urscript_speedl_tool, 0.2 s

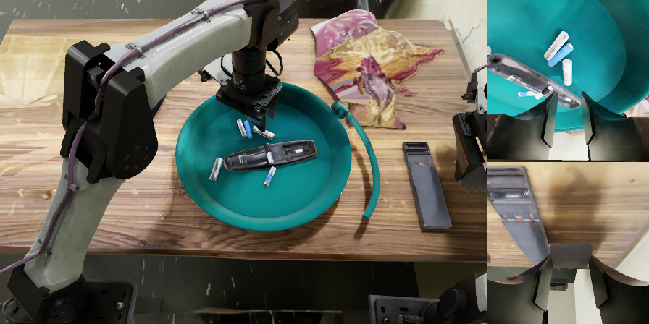R 428 544 236, -3 100 -5, 100 3 -3, 52. L 30 534 356, 0 100 0, 53 0 85, 34. Camera 599, -2 90 44, 100 2 0

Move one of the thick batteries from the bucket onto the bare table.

speedl(in_tool([-0.001, 0.004, 0.030, 0.00, -0.03, -0.03]), a=5) # right
rq_move(223) # right
speedl(in_tool([0.000, -0.001, 0.006, 0.01, 0.00, -0.02]), a=5) # left
rq_move(156) # left
